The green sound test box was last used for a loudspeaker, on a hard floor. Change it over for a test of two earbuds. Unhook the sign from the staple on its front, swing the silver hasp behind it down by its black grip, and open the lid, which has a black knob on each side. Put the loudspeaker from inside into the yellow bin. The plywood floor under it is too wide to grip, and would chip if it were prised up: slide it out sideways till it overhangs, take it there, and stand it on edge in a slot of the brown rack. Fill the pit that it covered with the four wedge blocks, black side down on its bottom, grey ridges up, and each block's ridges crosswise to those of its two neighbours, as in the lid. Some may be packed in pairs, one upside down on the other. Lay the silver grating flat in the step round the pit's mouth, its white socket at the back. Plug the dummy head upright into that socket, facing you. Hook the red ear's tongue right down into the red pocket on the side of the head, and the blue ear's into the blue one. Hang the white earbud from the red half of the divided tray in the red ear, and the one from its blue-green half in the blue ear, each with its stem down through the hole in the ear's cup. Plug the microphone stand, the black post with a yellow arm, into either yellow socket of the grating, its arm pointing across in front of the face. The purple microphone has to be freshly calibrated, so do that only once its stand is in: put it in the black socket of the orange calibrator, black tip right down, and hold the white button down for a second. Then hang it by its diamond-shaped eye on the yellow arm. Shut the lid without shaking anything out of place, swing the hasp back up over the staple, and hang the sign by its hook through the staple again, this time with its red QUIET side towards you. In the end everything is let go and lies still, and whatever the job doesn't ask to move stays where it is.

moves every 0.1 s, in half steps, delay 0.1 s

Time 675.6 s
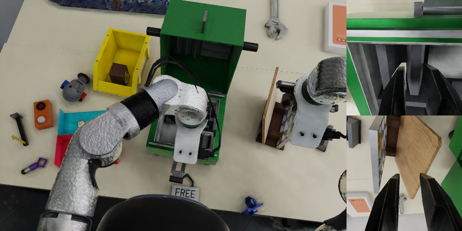C566 R558624313503596527402498519018e562581263 L510653305509600499402509518015e471600284

R514498525518544521505 L500502498498500500510
R519496530523560530500 L498502498498500500506
R513492535525562532500 L496498502
R513488535523562534500 L494466503
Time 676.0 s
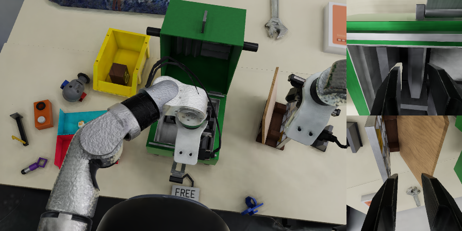C566 R562624317501594535411485543022e566582260 L510654304510600498402510518025e471599284

R513486533523562536500 L494434503
R517486529521564538500 L473414514504502500500
R520486526519564538500 L452414522508504497500
R520486524517564539500 L417432537514502499500
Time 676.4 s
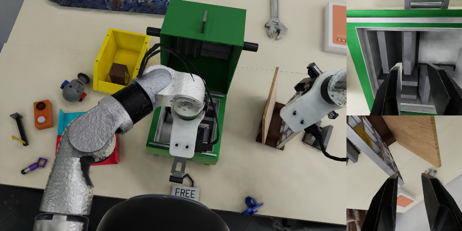C566 R566623321499590545435466568022e570583255 L508645306509600499402509517025e469596285

R524486520515564537500 L402448545518502498500
R527488516515564537500 L392456546524502500500
R529488513515564537500 L388456546526502502500
R531490509517566537500 L387452540528500504500
